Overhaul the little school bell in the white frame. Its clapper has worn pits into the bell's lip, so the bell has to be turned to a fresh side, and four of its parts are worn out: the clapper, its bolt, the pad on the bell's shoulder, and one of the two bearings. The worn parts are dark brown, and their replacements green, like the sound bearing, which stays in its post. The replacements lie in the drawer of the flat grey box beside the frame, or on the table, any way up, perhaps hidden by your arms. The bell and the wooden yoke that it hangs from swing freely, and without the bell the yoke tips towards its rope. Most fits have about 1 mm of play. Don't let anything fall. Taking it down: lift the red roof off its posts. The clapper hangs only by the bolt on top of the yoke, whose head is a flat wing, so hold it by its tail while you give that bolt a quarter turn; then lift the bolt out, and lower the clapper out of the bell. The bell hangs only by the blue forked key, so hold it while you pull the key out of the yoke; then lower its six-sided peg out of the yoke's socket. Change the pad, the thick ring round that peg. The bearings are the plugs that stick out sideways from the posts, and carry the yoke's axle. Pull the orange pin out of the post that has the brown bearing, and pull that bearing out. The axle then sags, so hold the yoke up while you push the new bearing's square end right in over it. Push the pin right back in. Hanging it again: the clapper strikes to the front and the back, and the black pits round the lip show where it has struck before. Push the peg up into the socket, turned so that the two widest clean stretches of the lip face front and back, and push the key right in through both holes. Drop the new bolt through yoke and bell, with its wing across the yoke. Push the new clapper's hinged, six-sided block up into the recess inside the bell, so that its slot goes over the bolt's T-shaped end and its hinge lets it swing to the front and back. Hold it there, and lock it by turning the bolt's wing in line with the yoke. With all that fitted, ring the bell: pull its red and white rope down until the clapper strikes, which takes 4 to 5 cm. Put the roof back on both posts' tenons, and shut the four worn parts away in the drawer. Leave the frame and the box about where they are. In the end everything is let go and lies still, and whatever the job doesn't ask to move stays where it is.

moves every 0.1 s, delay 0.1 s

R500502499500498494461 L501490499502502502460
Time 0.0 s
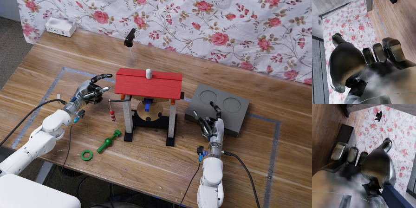C556 R543796443441478578433460438095e531769294 L450791469597479509502546589095e365769351

R500503497500496488461 L501480497503504504460
R501505496500493479485 L502458495507508507480
R500506495501491473500 L502443493510511510500
R501505496502491471500 L503432493513514513500
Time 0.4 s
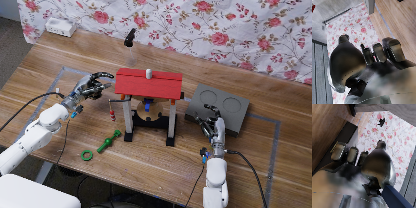C556 R543797442432492573430475433054e534767296 L452781467599485500506541591052e359765353

R500505496503491471500 L504429494514516514500
R500505498504491472500 L505428495516519514500
R501505499504491472500 L507428496518520515500
R502504499505491472500 L510433497519520515500
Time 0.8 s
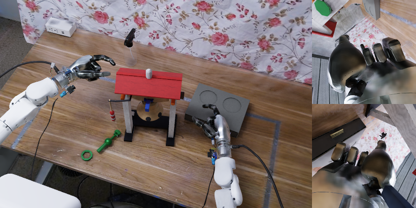C556 R542799440425518564436507423054e539762302 L455756463596505474523527593052e351753363

R503502500506491472500 L513436497519521514500
R503502501506491472500 L517443496519521513500
R502501501506490472500 L521446495520521512500
R503501501506489472500 L529452489521521512500
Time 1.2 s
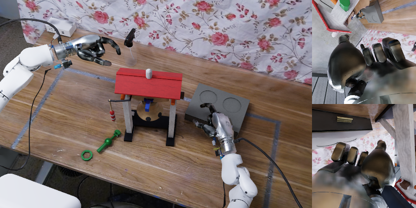C556 R542801439429542557455536418054e542755312 L460737459581533451548513587052e355739378

R503502501506489472500 L534456485521520512500
R504501502506489473500 L542462477521519512500
R503502501506488473500 L547467472520519513500
R503503501505488472500 L544475470517515511500
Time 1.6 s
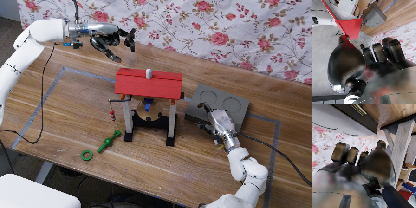C556 R543802439441562552487556418054e545745323 L473726451556561445568503573052e367728390

R502503502505488472500e510484503 L540479472514511509500
R502504499505487473500e510485502 L527488479509507506500
R502503499505486473500e509484503 L519492485505505504500
R504505499504486473500 L508497494502502502500
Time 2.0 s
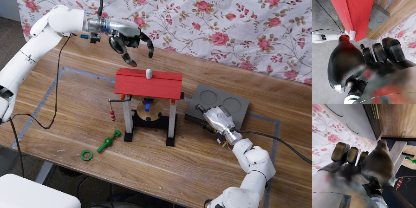C556 R544804439460578548523560423054e549739325 L486721442541576449578500563052e376720395

R504505499503486473500 L503498498
R505507498502485473500
R505507497501485473500
R506509496500486473500
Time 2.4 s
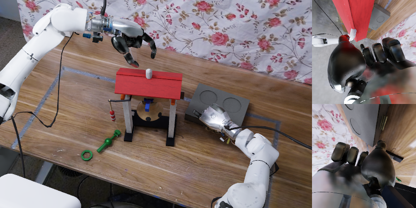C556 R546807438483587545559546433054e553733325 L487720441540577449578500562052e377719396

R507509495500486473500
R508512493499485473500
R508513492498485474500
R508515491497487476500
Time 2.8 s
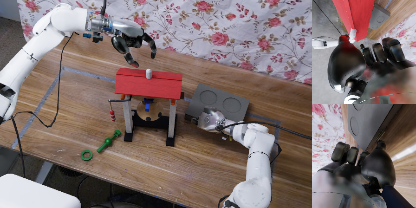C556 R550812436508590543583518448054e556728324 L487720441540577449579500562052e377719396

R508515491497488477500
R506511493497492483500
R503507495498495490500
R502503497499497496500
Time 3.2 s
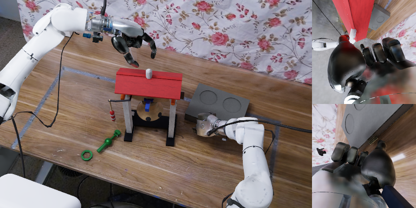C556 R553818433526587542591492459054e558725324 L487720441540577449578500562052e377719396

R502502498
hold
hold
hold
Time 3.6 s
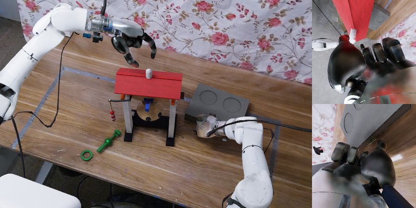C556 R554818432528586542592490461054e557724324 L487720441540577449578500562052e377719396

hold
R501503505 L504506495501500500500
R503507509 L507511490
R505510513 L509519486
R507512514 L509523486
R507510512 L508521488
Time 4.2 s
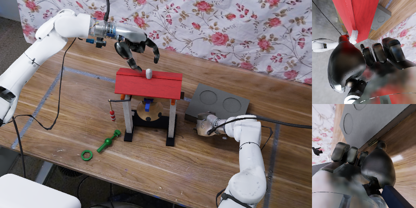C556 R554821436527586543592490462054e553726329 L490724438540577451579499562052e376722395

R506508509 L506516491
R505504504 L503509496
R502502501 L501504499
hold
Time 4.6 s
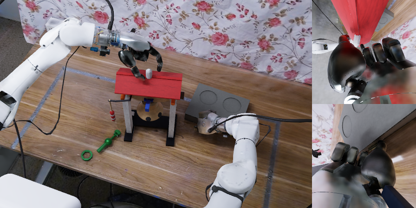C556 R556823439527586542592490461054e548727335 L493729434539577450579500562052e376725394

hold
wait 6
R500500500500501500476 L499500500501500500460
R500500500500501500476 L500500500501500500460
R499499500500500500490 L500500500500500500485
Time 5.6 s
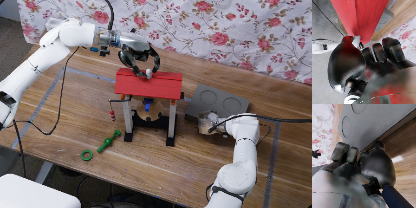C556 R556824439528586542591489461040e548727335 L493729435540577450578500562022e375725394

R499499501 L500500500500500500494
R499499501 L500500500500500500494
R499499501 L500500500500500500494
R499499501500500500506 L500500500500500500504
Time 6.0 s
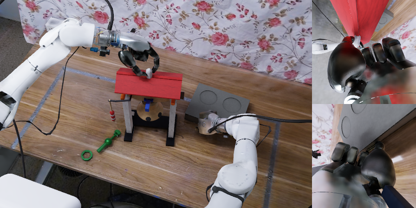C556 R556824439528586542591489461038e549727334 L492729435540577451578499562018e375725394

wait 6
R497499494 L500491500
R494499488 L500482500
R491499480 L497471503
R490500477 L495464506500499498500
R488500472 L481470523499494497500
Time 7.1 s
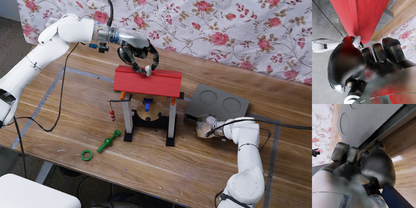C556 R554824434529586542591489460038e554727327 L492724435539577450578501562018e375723395

R486500469 L468481536498491498500
R485500467 L455496547498487498500
R485500467 L451503548498486497500
R487500470 L450519543498485496500
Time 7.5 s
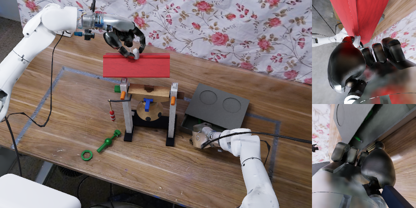C556 R549824422529586542591489460038e562726314 L479718449548575454570500572018e370721394

R488500473 L451531538499485496500
R490500477 L454546528499486497500
R491500481 L457555521499487498500
R495500489 L461562513500488499500
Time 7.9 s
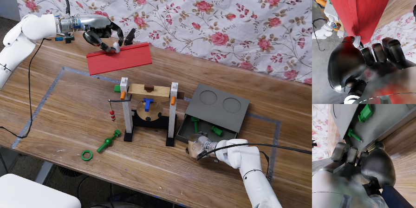C556 R545824413529586542591489461038e565725305 L462729463560571464554496584018e358726387

R498500496 L463565508500488500500
L466567502499490500500
L467569500499491500500
L468569498499492501500
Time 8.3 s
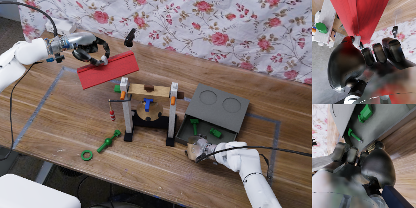C556 R544824411529586542591489461038e566724303 L449752467567570475540494591018e348734377

L468568498499492502500
L468566497499493503500
L467565497498493503500
L466563497498493503500
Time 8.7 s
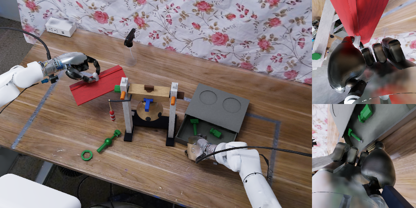C556 R544824411529586542591489461038e566724303 L437777467567572483530495595018e343739369

L466563497498494504500
L466559498498495504500
L467554500497495504500
L479544500498497503500
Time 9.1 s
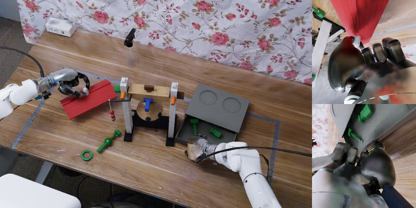C556 R544824411529586542591489461038e566724303 L423801467564576486523498597018e343744365

L490536500
L500521501
L502511503
L504501504
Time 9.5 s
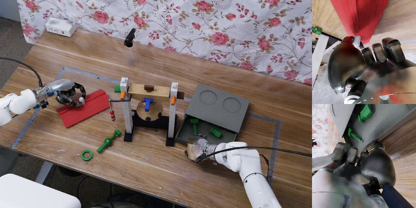C556 R544824411528586542591489461038e566724303 L418814466562577486521501598018e346747365

L503500502
hold
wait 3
R502500499501499500500
R505500498501498500500
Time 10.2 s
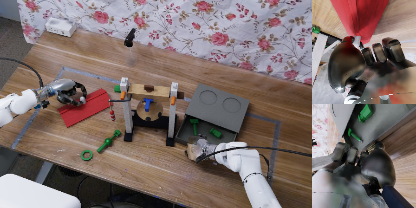C556 R544824411528586542591489461038e566724302 L419815467563577486521500598018e348748366

R507500497500497500500
R507500498
R505500499
R503501500
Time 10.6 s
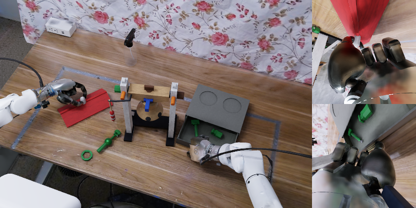C556 R546823410526586543592490463038e566724302 L419815467563577486521500598018e348748366

R502501500
R502501500
R502501500
R502501500
R502501500
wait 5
R499500495
R497500489
R494500481
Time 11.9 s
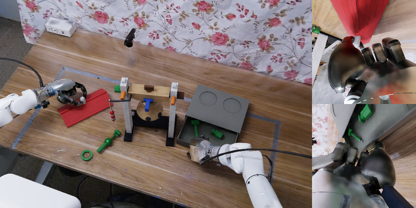C556 R546824409527586543592490463038e566724301 L419815467563577486521500598018e348748366

R492500478
R493501481
R495501485
R497501491
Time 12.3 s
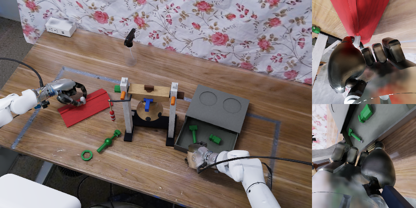C556 R543823402527586543592490463038e567722296 L419815467563577486521500598018e348748366

R499501495
R499501498
R500501498
R500501498
R500500498
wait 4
R500501499500499500520 L500500500500499500536
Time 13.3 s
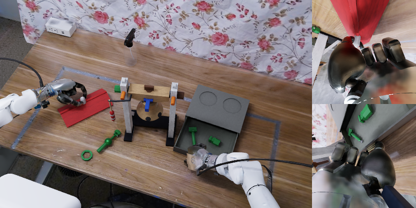C556 R543823401527586543592490463038e568721294 L419815467563577486521500598018e348748366

R500500500500499500520 L500500500500499500536
R499492497500500499511 L498490500500499500522
R498484493 L497482500
R494473491 L500470499501502501500
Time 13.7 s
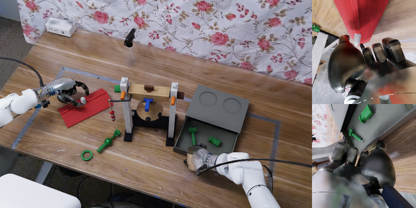C556 R543822399527586543592489463052e568720293 L420812467563576487520500598049e346747365

R493468490501498500500 L502466497502503503500
R484473501506496500500 L513460496508510506500
R477482512510495500500 L523459492512517510500
R462489523516492500500 L532451491514520511500
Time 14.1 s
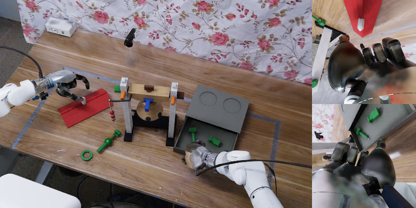C556 R539811399526584548593491465052e569716288 L423799465557581486530495595050e342741365

R454491529521490499500 L535442493515521511500
R447492528524489500500 L537438492515520511500
R446493525525488500500 L537437492514519510500
R450494520525488500500 L538437491514518510500
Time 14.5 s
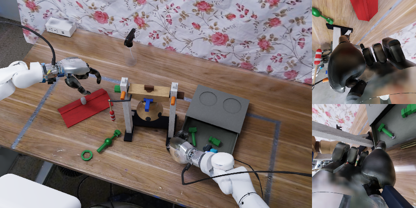C556 R522804412519563575597499476052e568721288 L436780460539591488557487581050e343734372

R454495517525488500500 L539438491513518510500
R461496513525489499500e485538508 L542437488513518509500
R465497511525490499500e482540510 L543437488513518508500
R471496510525490500500 L544438486513519508500
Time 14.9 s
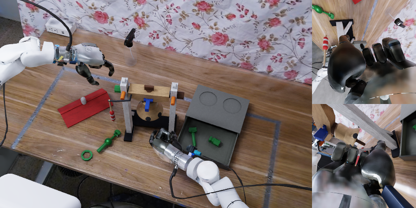C556 R505799420505530595600504493052e563734293 L449760455522597495577486562050e351727382

R475496510526489499500 L544440485513519509500
R481499509524490498500 L547443483515520509500
R486502508522491499500 L551445480516521508500
R492503506515494499500 L552456476517522508500
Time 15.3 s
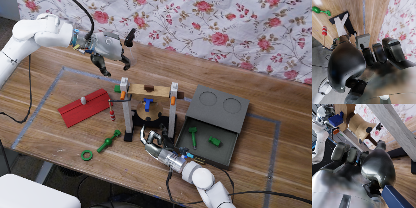C556 R496795424491494599600503509052e553748301 L465741449508599508593489536050e365717393

R496505505510497499500 L552465472519522508500
R499503502505498499500 L548486470520522507500
R498504501 L545502468521521506500
R499502500 L535517471517517504500
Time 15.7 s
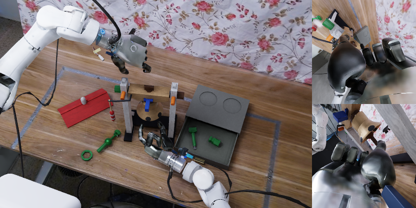C556 R494796425487482597599501514052e544755309 L482732440502594533600495506050e381709399

R497501499 L528523473514514502500
R496501499 L516522482509509501500
R496501499 L510516485505506500500e497508498
R497501499 L505507493e495501499
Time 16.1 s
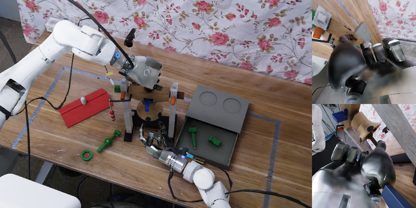C556 R495796425487482597599500514052e544756309 L492739432506587549599499489050e386713398

R498501499 L500503498
hold
hold
hold
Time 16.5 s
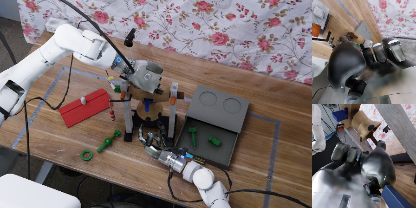C556 R494796425486482597599500514052e544756309 L492741431507586550599500487050e384713398

hold
hold
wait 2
R499499508500501500478 L499505503502501499500
R497498516500501500478 L498509505504502499500
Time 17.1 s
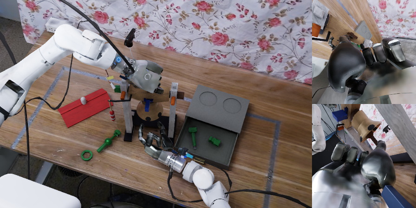C556 R494796426486482597599500514047e543756310 L492740431507586551599499488050e384714398

R497496523500500500491 L498515507502502500500
R498495525 L500518508
R499495521 L501516507e496499500
R500497516 L502512504e494496501
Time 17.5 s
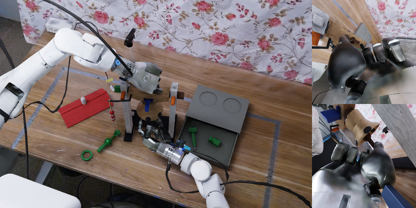C556 R492795434486482597599500514031e540756316 L492746434509584553599499486050e384716398

R501499509 L499505505
R501500504 L499500503
hold
hold
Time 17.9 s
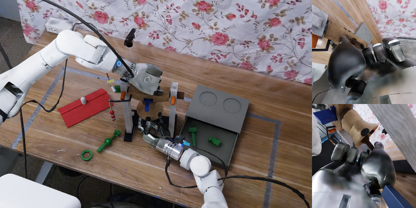C556 R492794437486482597599500514031e537756319 L492748435508585553599499486050e383715398

R501499500500501500476 L500499500501500500472
R501499500500501500476 L500499500501500500472
R501499499500500500492 L499500501500500500488
L499500501500500500493
